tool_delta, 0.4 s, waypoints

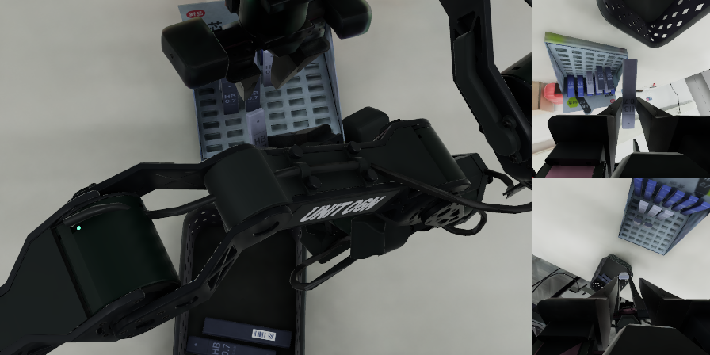R 1 612 365, -10 98 -17, 87 17 47, 32. L 5 674 327, -55 56 62, -81 -19 -55, 17. Camera 838, 1 92 40, 100 -1 0

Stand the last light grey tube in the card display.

R493498496501498498501 L496497501500496502483
